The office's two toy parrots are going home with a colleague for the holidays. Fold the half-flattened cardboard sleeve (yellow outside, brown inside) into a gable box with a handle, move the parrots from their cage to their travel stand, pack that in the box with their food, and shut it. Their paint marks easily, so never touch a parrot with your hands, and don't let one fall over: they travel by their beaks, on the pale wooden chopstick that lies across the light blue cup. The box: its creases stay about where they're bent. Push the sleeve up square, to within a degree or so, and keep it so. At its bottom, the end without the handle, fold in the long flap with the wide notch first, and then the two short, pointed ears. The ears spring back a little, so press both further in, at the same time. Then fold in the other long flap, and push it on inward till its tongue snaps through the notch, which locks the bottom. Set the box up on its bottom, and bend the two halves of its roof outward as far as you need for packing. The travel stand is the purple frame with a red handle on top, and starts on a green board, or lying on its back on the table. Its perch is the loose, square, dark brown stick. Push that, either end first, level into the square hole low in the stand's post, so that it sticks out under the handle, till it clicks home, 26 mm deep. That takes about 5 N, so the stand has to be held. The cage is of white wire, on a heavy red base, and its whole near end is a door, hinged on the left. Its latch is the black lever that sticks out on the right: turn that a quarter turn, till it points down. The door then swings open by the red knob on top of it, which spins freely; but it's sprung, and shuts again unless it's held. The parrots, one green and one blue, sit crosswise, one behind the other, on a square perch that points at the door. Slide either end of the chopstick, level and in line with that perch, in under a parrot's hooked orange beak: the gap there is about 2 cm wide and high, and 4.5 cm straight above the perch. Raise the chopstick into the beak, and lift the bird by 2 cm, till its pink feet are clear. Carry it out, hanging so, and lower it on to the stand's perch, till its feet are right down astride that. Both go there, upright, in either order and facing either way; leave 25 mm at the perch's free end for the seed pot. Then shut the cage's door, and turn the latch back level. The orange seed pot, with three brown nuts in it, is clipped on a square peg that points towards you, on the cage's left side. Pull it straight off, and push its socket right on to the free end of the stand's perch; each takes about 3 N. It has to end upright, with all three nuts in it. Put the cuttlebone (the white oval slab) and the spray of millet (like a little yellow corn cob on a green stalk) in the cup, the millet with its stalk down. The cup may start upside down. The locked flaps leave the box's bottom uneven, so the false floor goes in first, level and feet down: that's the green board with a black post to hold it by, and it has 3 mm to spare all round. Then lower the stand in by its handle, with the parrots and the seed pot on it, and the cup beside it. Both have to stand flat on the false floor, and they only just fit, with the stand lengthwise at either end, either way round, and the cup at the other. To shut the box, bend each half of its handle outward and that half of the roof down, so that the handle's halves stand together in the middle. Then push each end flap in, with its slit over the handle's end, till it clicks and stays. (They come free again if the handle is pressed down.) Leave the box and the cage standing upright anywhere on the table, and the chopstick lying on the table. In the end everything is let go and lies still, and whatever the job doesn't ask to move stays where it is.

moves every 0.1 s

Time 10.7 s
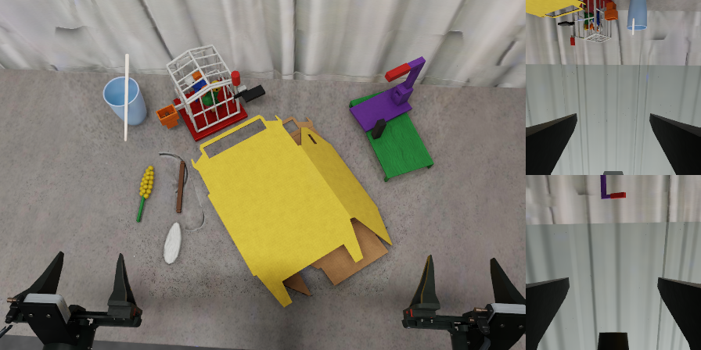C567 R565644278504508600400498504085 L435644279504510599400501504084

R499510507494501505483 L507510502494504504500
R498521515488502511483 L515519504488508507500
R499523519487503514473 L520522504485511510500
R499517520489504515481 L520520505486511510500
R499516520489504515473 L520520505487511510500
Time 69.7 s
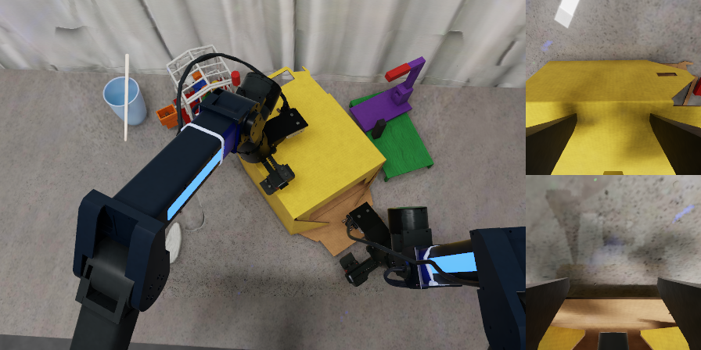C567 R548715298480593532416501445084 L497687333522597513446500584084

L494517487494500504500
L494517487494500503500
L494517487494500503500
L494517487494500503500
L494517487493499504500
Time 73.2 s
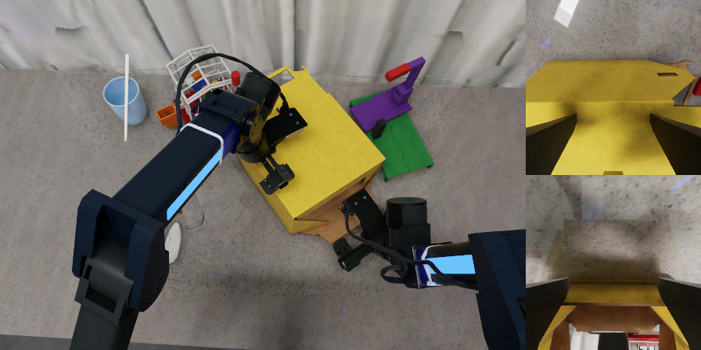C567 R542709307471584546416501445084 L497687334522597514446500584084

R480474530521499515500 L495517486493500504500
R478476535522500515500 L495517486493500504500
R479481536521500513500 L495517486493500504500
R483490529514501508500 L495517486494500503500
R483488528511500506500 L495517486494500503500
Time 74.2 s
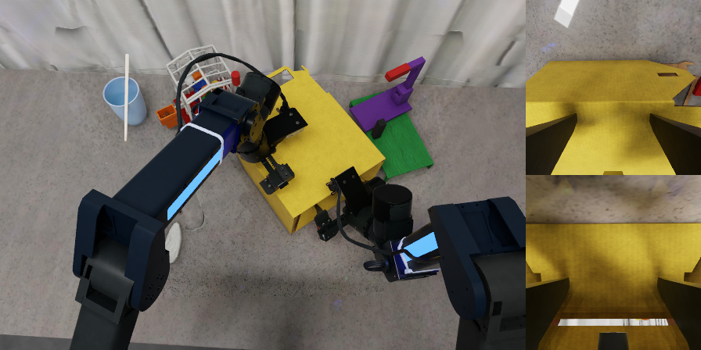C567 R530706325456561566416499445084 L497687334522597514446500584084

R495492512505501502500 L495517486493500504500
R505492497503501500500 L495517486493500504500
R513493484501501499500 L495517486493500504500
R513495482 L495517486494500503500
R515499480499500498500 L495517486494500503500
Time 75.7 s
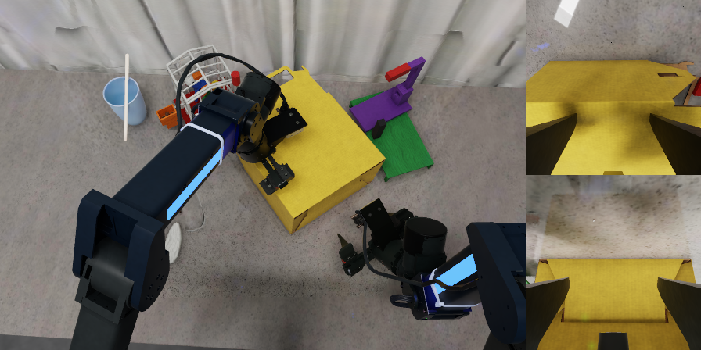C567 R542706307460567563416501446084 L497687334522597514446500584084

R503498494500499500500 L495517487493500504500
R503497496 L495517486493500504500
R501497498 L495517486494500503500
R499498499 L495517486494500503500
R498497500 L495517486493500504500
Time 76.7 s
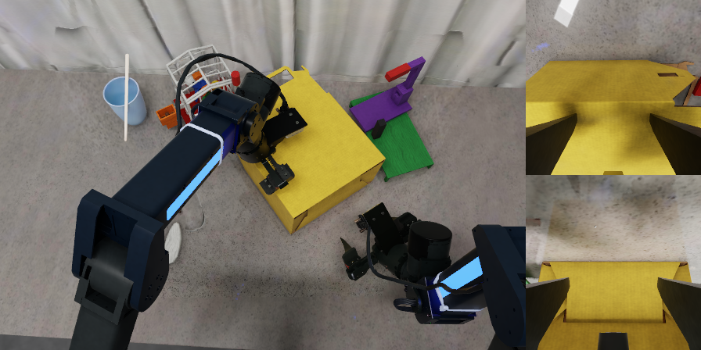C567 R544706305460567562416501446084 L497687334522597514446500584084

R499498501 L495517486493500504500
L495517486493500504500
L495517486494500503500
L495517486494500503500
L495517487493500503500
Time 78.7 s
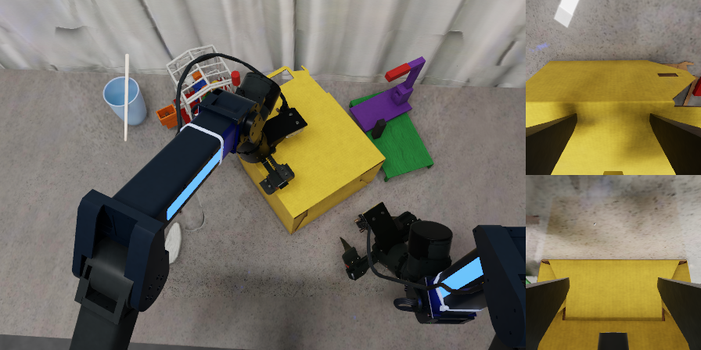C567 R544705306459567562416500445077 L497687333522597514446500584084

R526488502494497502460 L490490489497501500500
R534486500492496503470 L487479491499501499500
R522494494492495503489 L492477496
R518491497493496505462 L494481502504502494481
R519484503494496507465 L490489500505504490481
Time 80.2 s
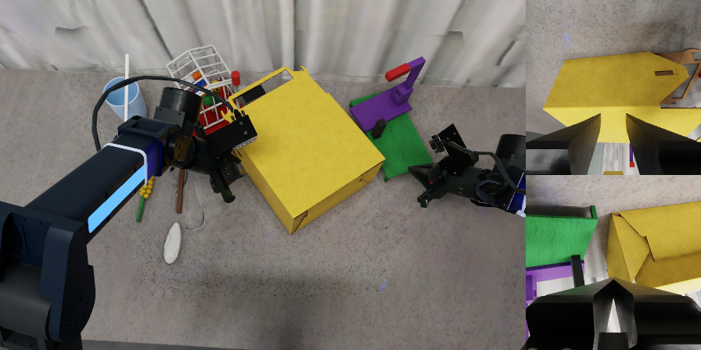C567 R568690332442565548424477439000 L484680328556581517461508592028

R493505522495499505500 L495496503506505490480
R488506528495499506500 L495497502506505489480
R485506533495499507500 L496497502506506488489
R487506521495499506500 L498497502505505491500
R483506518494499506500 L499501503505505491493
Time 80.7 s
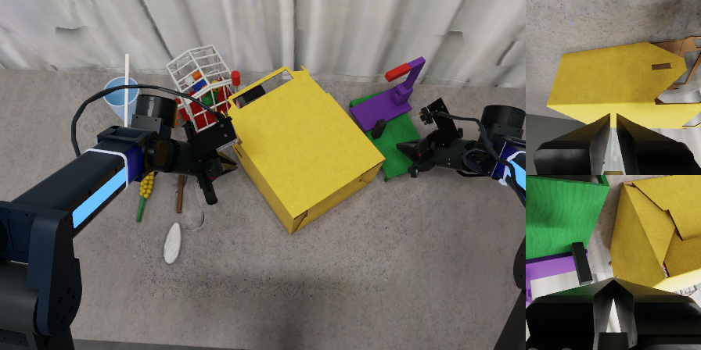C567 R564691346437563545427470439000 L482680329569570518468506595003

R478506521494499507500 L498506503505505489493
R472507525494499508500 L498507503505506487500
R476507517495499506500 L499504502504504490500
R475507513494499506500 L502507505505504491500
R474507514494499506500 L504511508505505490500
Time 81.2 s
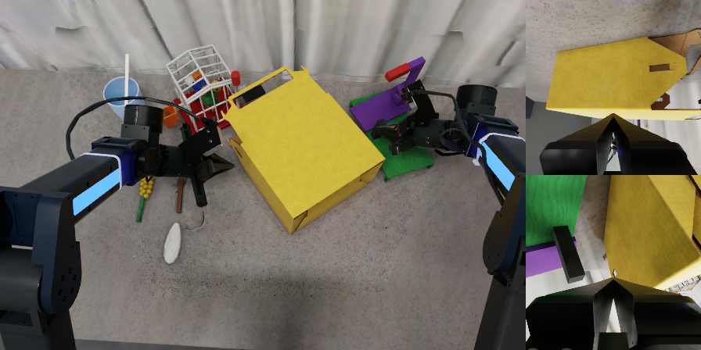C567 R554692356431560541430461440000 L481685331580558518475505597000

R470508514494499506500 L505513507505505489500
R471508511494499506500 L504510506504504490500
R483507505495499504500 L503503505504503494500
R495505500497500502500 L503505506503503495500
R500505498 L504507507503503494500
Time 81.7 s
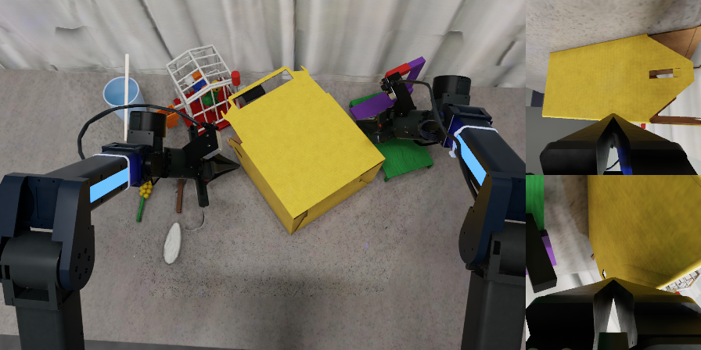C567 R545694360427558537434455440000 L483690333587548515481503598000

R500504498 L504510505503503493500
R499503498 L503508504503502494500
R499503498 L503504505503502495500
R499503499 L503504505502502496500
R499502499 L502505504501502496500
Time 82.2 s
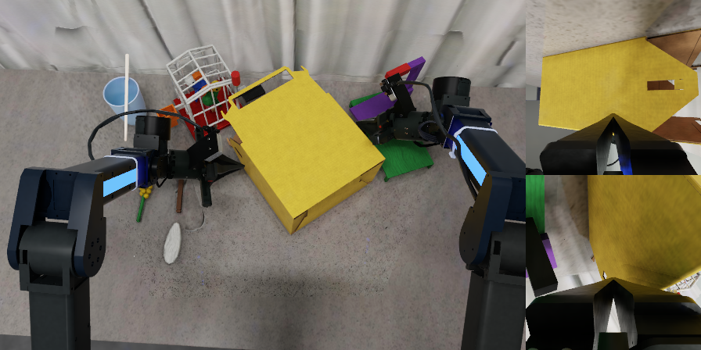C567 R545694360427558537434455440000 L485694335590541514485501599000

R499502499 L502505503501502496500
R499502499 L502504503501502496500
R499502499 L501501502501501497500
R499502499
R499502499
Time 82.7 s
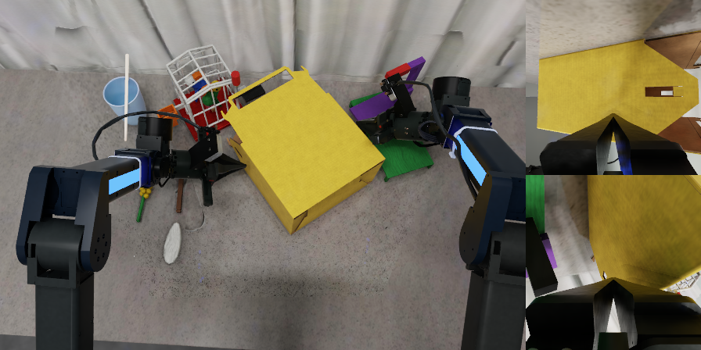C567 R545694360427558537434455441000 L486696336592537513486500599000

R499502499
hold
hold
hold
hold
hold
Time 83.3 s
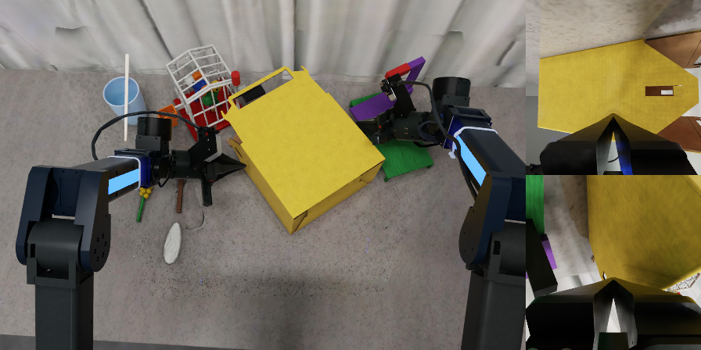C567 R545695360427558537434454441000 L485696336592537513486500599000

hold
hold
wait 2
R496500498 L504500504
R492500495 L507500507500499500500
R487497493499498502500 L508498506501500499500
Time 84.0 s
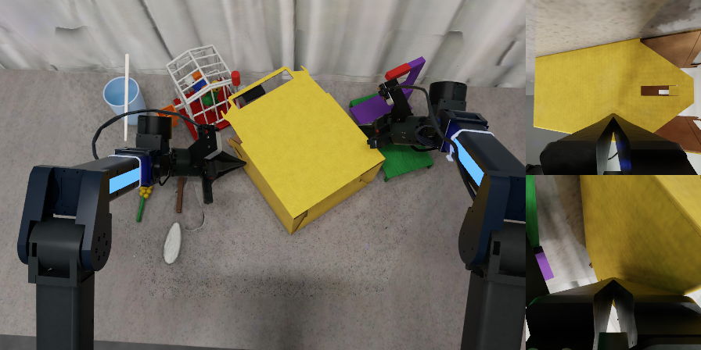C567 R544696358427558536434452442000 L486695337592536514485500599000

R484491495500496504500 L508497502
R491493491500497504500 L509498494
R498495486500498503500 L510499487
R504496479501498502500 L514497480
R507495474501497502500 L516495476503499500500
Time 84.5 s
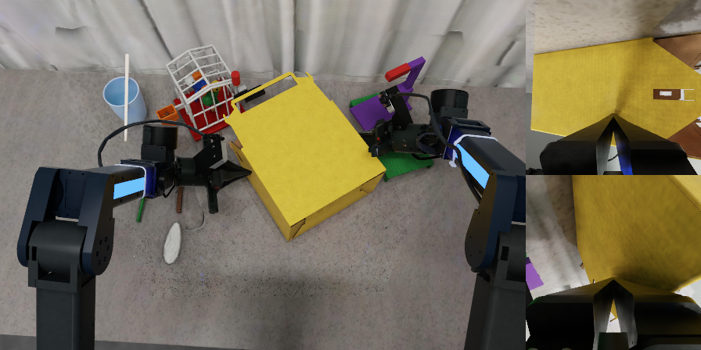C567 R544695352424556534436450441000 L489696331593536513486502599000

R511495470502497501500 L519496472503499501500
R513496467502498501500 L519496472503498501500
R512496469 L517496475503498501500
R513496470 L517495475503498500500
R514496468 L518495474503499501500
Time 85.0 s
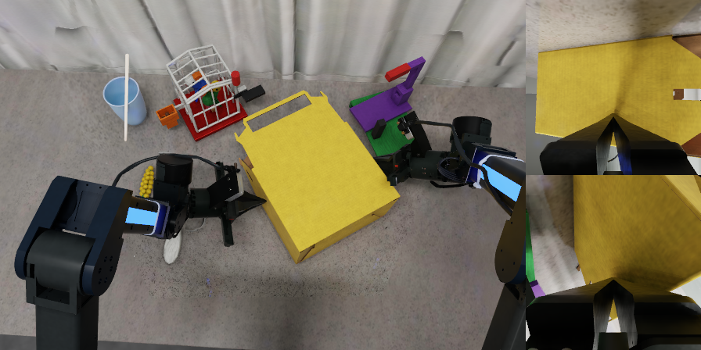C567 R550695339424556533437449441000 L496696317592536514484501599000

R515497466 L519495472503499501500
R509497478 L513495485503499500500
R510497478501499500500 L513495486503499500500
R513497472 L515496481503499500500
R517497465501500500500 L519496474
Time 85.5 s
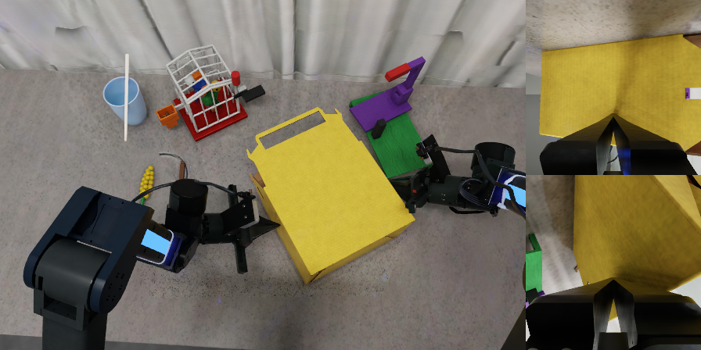C567 R557695324424556534437450441000 L504696302592536513485501599000

R512497477 L514496485503499500500
R512497478501501500500 L513495488503499500500
R516497473 L515496484
R520498466500502500500 L520496477503501500500
R513498477 L514495487
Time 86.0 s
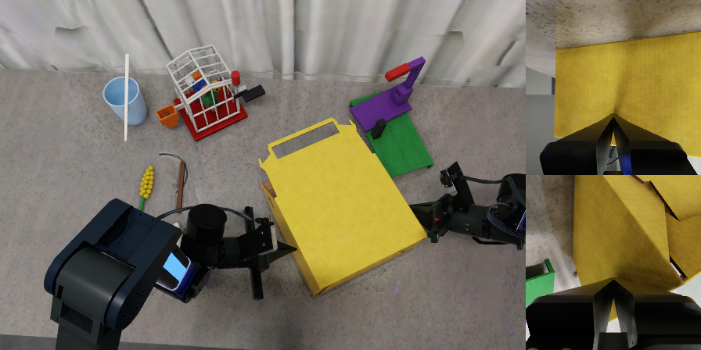C567 R565695312425556536435449443000 L511696291593536511488500599000

R513498479501501499500 L513495491502500500500
R517498474501502499500 L516496488502501500500
R522499467500504499500 L520496482502502500500
R514499477 L514496489
R514498479501503499500 L514497493502502500500
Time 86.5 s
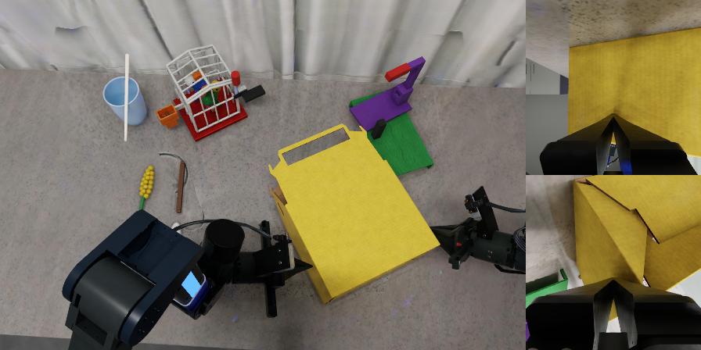C567 R573695301428556540432451446000 L518696284593536507492500600000

R520499475500505499500 L518497493502504500500
R523499470499506500500 L521497490502506500500
R523499470499507500500 L522499493502508501500
R524499471500509499500 L523500497501509501500
R518499478499507499500 L518500498501508500500
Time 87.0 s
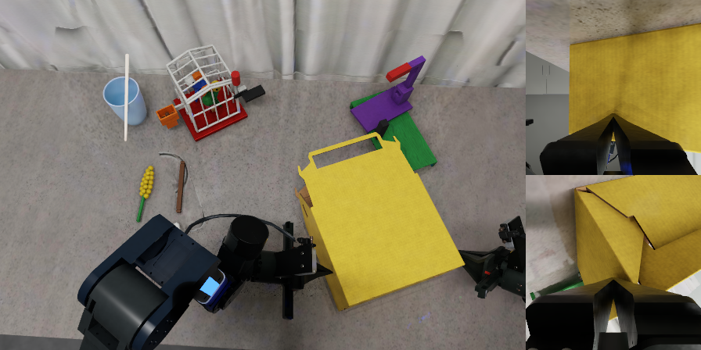C567 R585695290434556550425451456000 L527695281593535496504500600000

R515499482499507500500 L517500502501509500500
R517499483499509500500 L519500507502510500500
R519499484499509501500 L523499508502509501500
R520498489499506501500 L524499505502507501500
R510498494 L516500501502504500500
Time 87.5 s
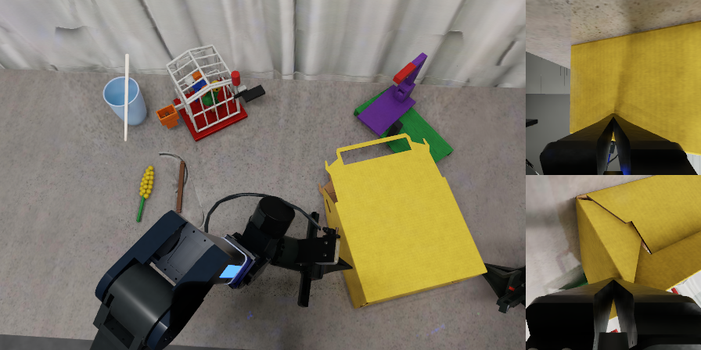C567 R595695285441556558419452465000 L536695283592536484517500599000

R500499495 L507500500
R495500497499499500500 L496502502501500501500
R494500499499500498500 L490503503500499502500
R499498500 L486500501
R506496502 L486496499
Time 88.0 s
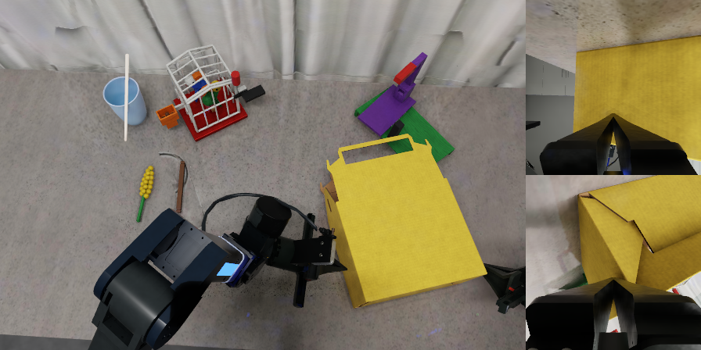C567 R596695285442557558419454465000 L533696283591537483517502599000

R508495501 L489492500
R506496499 L492493499
R504497498 L493494499
R504498498 L494494499
R505497498 L494495499
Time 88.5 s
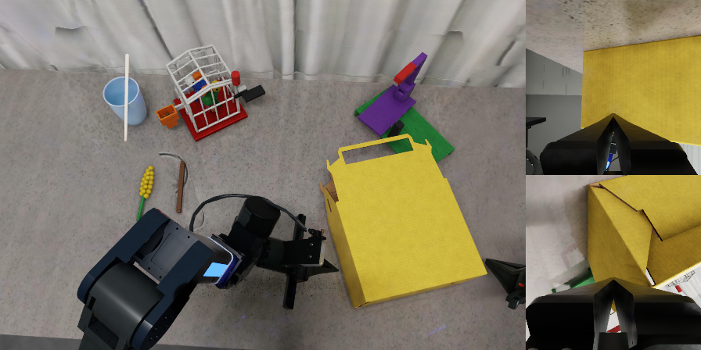C567 R599693286443557559418454466000 L529695282591537483517502599000

R505497498 L494495500
R502498498 L496495501
R500500498 L498496501
R499500497 L500497501
R499500497 L500497501
R499500497 L500497501
R499500498 L500497501
R499499498 L501497501
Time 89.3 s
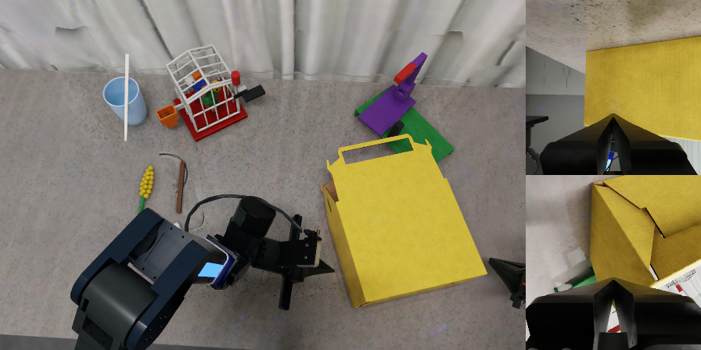C567 R600693287443557558418453466000 L527694282591537483517502598000

R499499498 L501497501
R499499498 L501497501
R499499498 L501497501
L501497501
L501497501
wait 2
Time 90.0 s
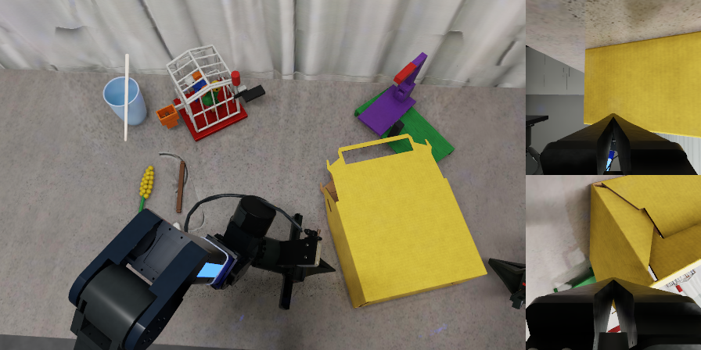C567 R600693286443558558418453466000 L528693282591537484517501598000

hold
hold
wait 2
R500501505502495499500 L500504516501497499500
R500502510505490497500 L500507531500494498500
R499502512506488497500 L500510536499493498500
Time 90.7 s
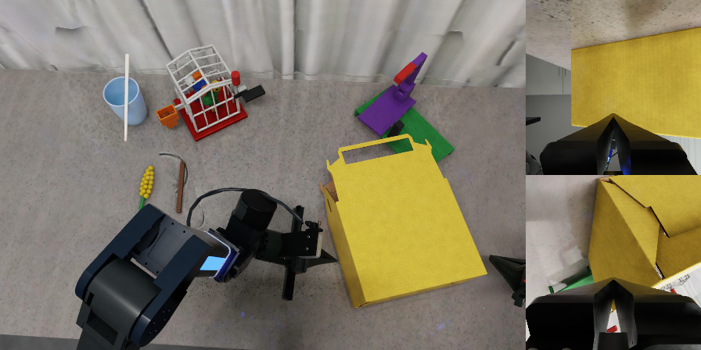C567 R600693288440557556420457458000 L528694288593535487514498599000

R497502512506488497500 L499511537498493499500
R497502512506488497500 L500510537499493499500
R497502512506488498500 L500511534498493499500
R498502514507486497500 L499509520498495500500
R497502516507484497500 L499505508498497500500
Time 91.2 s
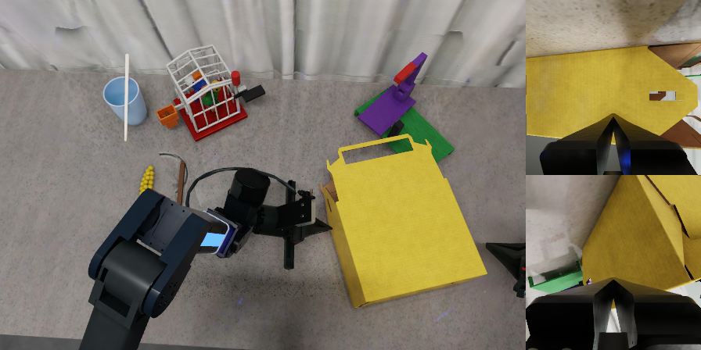C567 R600694294434556550427465441000 L528697303594534496505499600000

R496503517508482496500 L500503501
R495504516508482496500 L500503500
R495504516508482496500 L500504500
R495504516508482496500 L499504500
R494504517508482496500 L499504500
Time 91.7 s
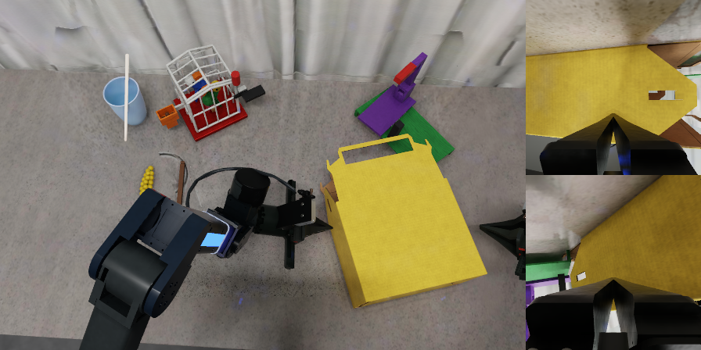C567 R600695304425556536447482417000 L528697303594533496504499600000

R492504517507482496500 L499504500
R489505519507482496500 L499504500
R487506518506483497500 L499503500
R490505511504488498500 L500502500
R490504508502492499500
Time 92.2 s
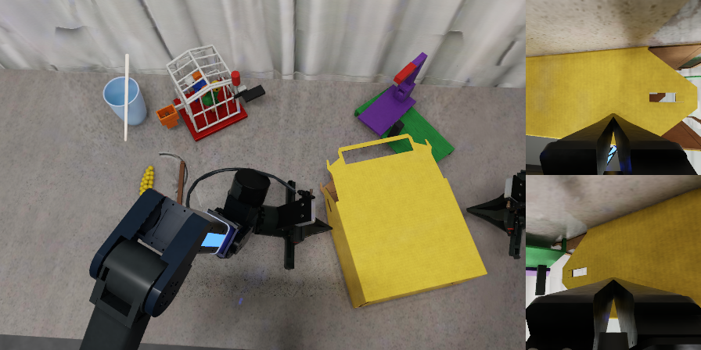C567 R596697313422557524467496406000 L528698303594533496504500600000

R491504508501494500500
R490504509501494500500
R490504506500495500500
R492503505500496500500
R494504504500497500500
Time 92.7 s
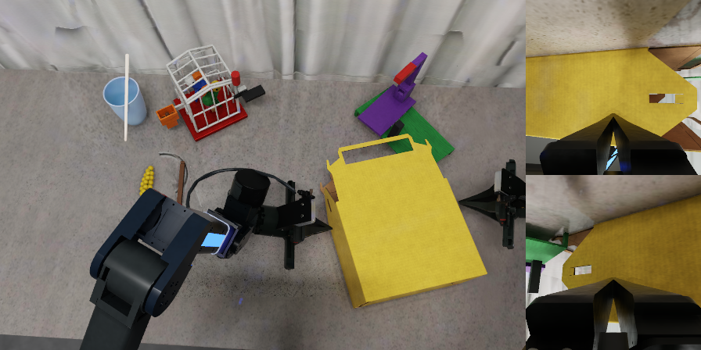C567 R593698317421558520475500403000 L528698303594533496504500600000

R493504504500497500500
R493504504500497500500
R494503503
R496503501
R497503500
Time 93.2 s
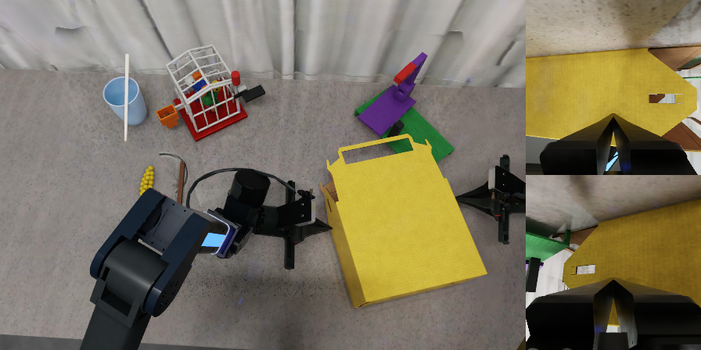C567 R592698319421559519478502402000 L528698303594533496504500600000

R497503499
R497502499
R498502499
R498502499
R498503499
R497503498
R497503498
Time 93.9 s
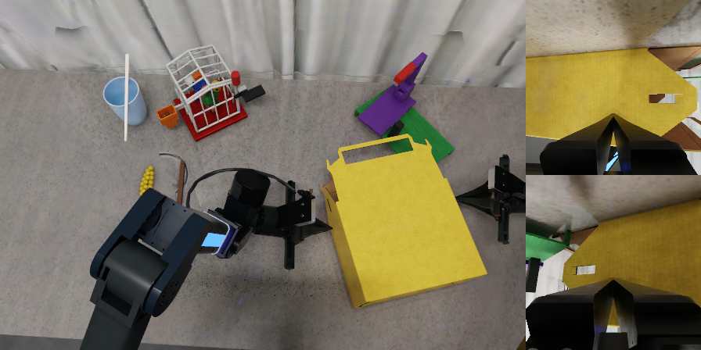C567 R592698319421559519478502402000 L528698303594533496504500600000

R498502499
R498502500
R498502499
R498502499
R498502499
R498502499
R498502499
R498502499
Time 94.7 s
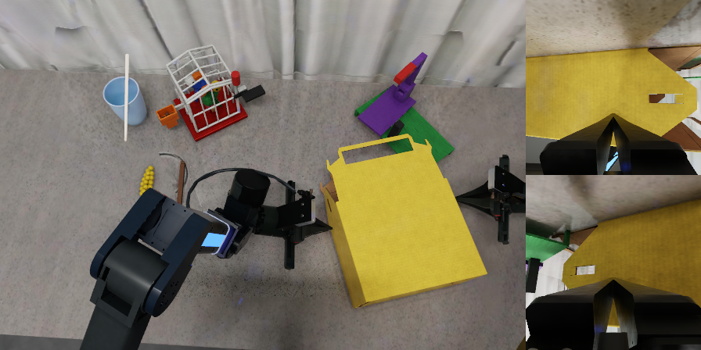C567 R592698319421558519478502402000 L528698303594533496504500600000

R498502499
R498501499
hold
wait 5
R494500499500499500500 L506500501
R488500498 L512500502
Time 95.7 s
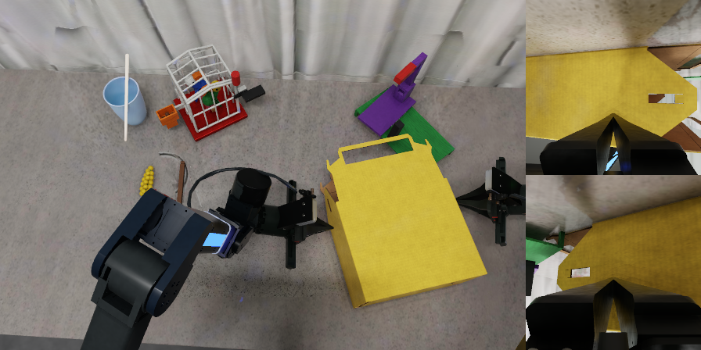C567 R590699318420558517478500402000 L529698303594533497504500600000

R487498499500499501500 L512498501501501500500
R489496502500500503500 L508497501502501499500
R492496501500500503500 L504497501
R494496500500500503500 L504497501
R493496494499500503500 L502498494
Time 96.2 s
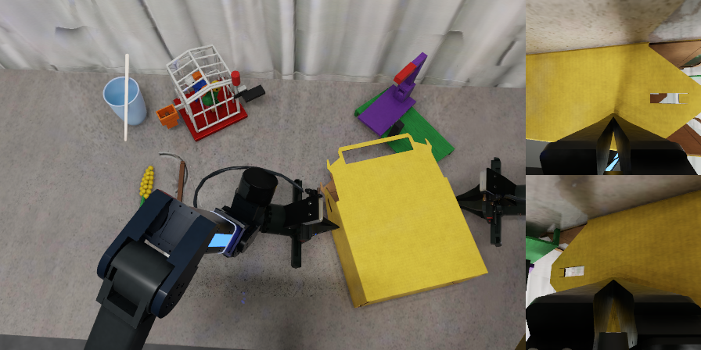C567 R588699317420558517479500402000 L531698303594533496504499600000

R492496488 L501498488
R493497481 L502497481
R496498477 L505495479
R499498473 L508494476
R501499471 L509493475
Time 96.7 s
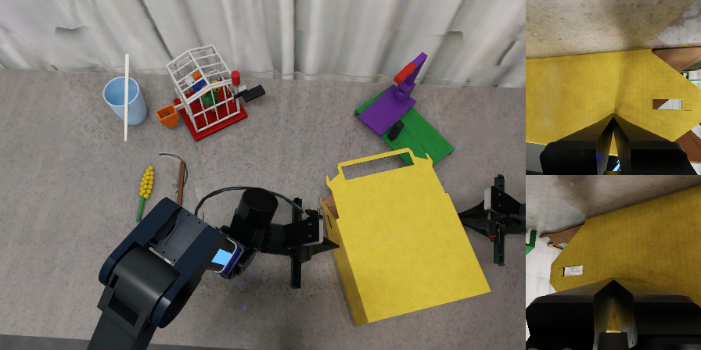C567 R588699307420557518478499403000 L531699293594534495505500600000

R503499470 L511492475
R505499470 L512492477503499498500
R505499471 L512492479503499498500
R504499473 L512491481503499498500
R501498482 L508491490502499498500
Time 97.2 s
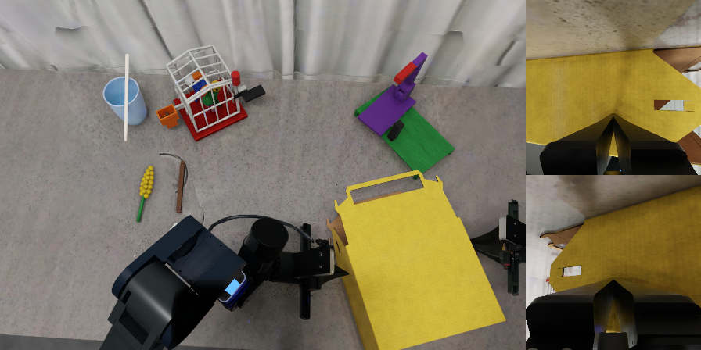C567 R591699296420557518477499403000 L535699281594534495505500600000

R498498491 L506491498503499498500
R496498496 L503492504503499498500
R499498500499499499500 L501494505502500499500
R502499504500499498500 L498496507500500499500
R506497506 L493495505
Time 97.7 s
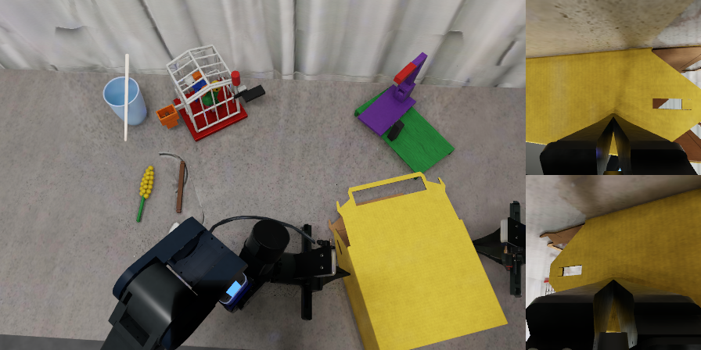C567 R592699296420558518479501402000 L535699281594534496504501600000

R509495505 L490493501
R510496501 L490493498
R508497499 L492492499
R507497500 L492493499
R507496501 L493493498
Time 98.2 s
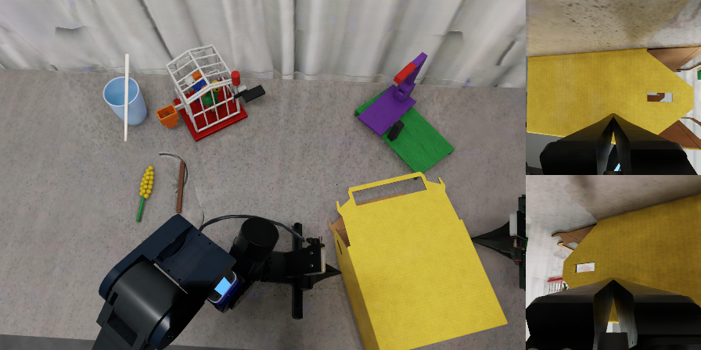C567 R596697298421558518479501402000 L531697281594534497503501600000

R507496500 L493494498
R506497499 L494494498
R503499499 L496495499
L498496499
L499497499
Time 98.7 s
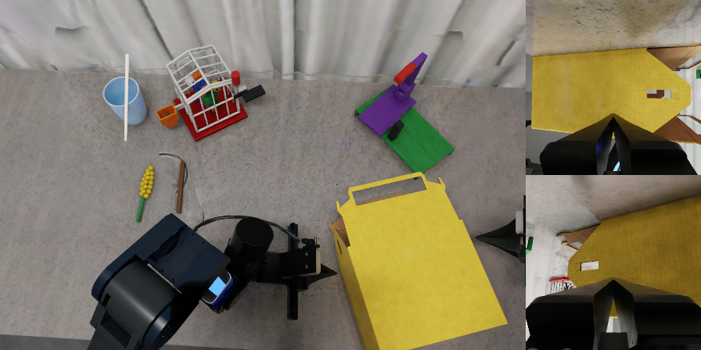C567 R598696298421558518479501402000 L529696281594534496503501600000

L500497500
L500498500
L500498500
L500498499
L500498499
L500498500
L500498500
L500498500
L500498500
L500498500
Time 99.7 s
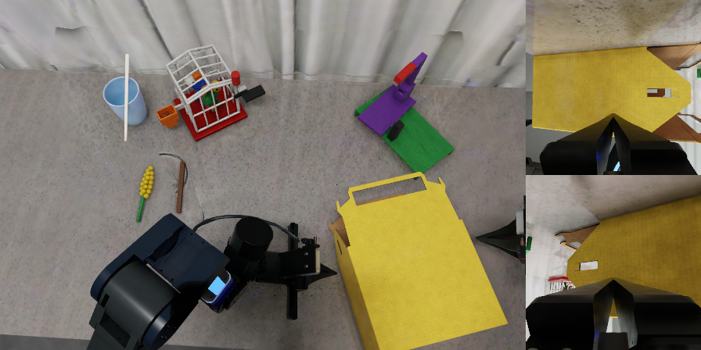C567 R598696298420558517479501402000 L529696281594534496504501600000

hold
hold
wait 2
R504501512497503496514 L490502511500495501514
R507502524494505492510 L479503522500489501506
R508503531492506490507 L474504529500486501500
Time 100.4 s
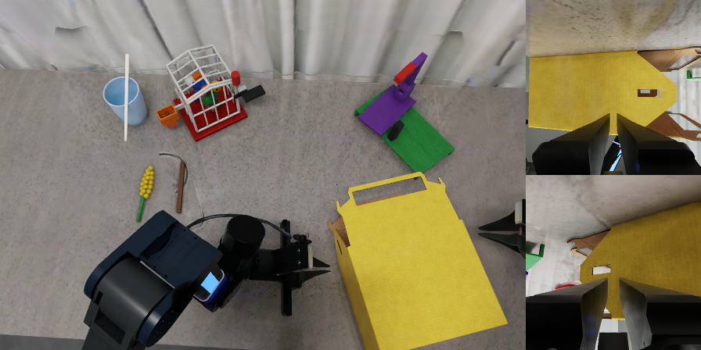C567 R600696303425564517476498403011 L524696285594534502498500600005

R506502534492508491510 L474504532500485501500
R505500535492510491510 L475505532500485501500
R507499535493511491506 L475506529499486501505
R503497538495512491512 L474507529499485501506
R500496539496513492511 L474507529499485501506
